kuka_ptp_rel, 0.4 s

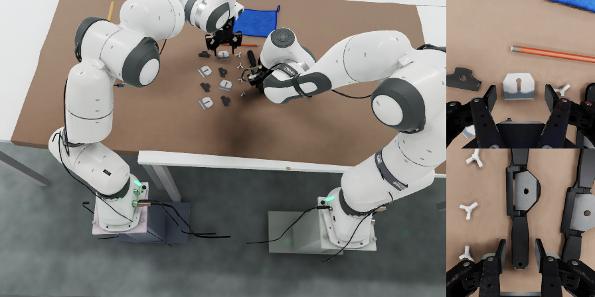R joints 16 6 21 -138 -15 154 33, 424 -86 25, 19 7 -98, 30 -95 -1, 40. L joints -36 29 -2 -99 -1 128 -41, 565 71 19, -3 -3 -100, 18 -98 3, 68. Camera -299 25 1114, 37 2 -93, 7 -100 1

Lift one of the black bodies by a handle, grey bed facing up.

R: PTP_REL {A1 0.30, A2 0.00, A3 -0.18, A4 0.06, A5 0.00, A6 -0.20, A7 0.00}
R: GRIP(40.2)
L: PTP_REL {A1 0.39, A2 0.03, A3 -0.48, A4 0.15, A5 0.38, A6 -0.22, A7 -0.26}
L: GRIP(68.4)
